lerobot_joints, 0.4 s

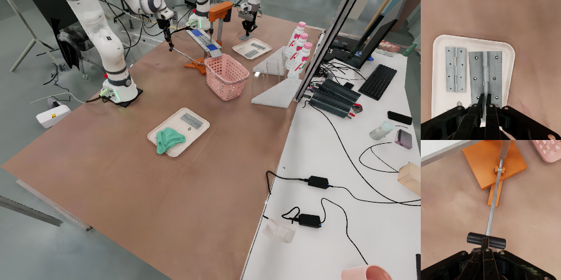R joints 63 -8 22 -151 -15 147 67, 65 -87 154, 20 7 -98, 51 -86 5, 0. L joints -10 3 -4 -143 2 147 89, 458 416 117, 0 0 -100, -97 25 0, 7. Camera 845 -1154 858, -22 54 -81, 90 44 5
{"right_j1.pos": 63.2, "right_j2.pos": -8.2, "right_j3.pos": 22.2, "right_j4.pos": -151.0, "right_j5.pos": -14.9, "right_j6.pos": 147.1, "right_j7.pos": 66.8, "right_grip.pos": 0, "left_j1.pos": -10.0, "left_j2.pos": 3.5, "left_j3.pos": -4.4, "left_j4.pos": -143.2, "left_j5.pos": 2.1, "left_j6.pos": 146.9, "left_j7.pos": 89.0, "left_grip.pos": 8}

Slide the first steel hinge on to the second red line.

{"right_j1.pos": 63.6, "right_j2.pos": -9.6, "right_j3.pos": 21.9, "right_j4.pos": -150.5, "right_j5.pos": -13.5, "right_j6.pos": 145.6, "right_j7.pos": 64.9, "right_grip.pos": 0, "left_j1.pos": -10.0, "left_j2.pos": 3.5, "left_j3.pos": -4.4, "left_j4.pos": -143.2, "left_j5.pos": 2.1, "left_j6.pos": 146.9, "left_j7.pos": 89.0, "left_grip.pos": 0}
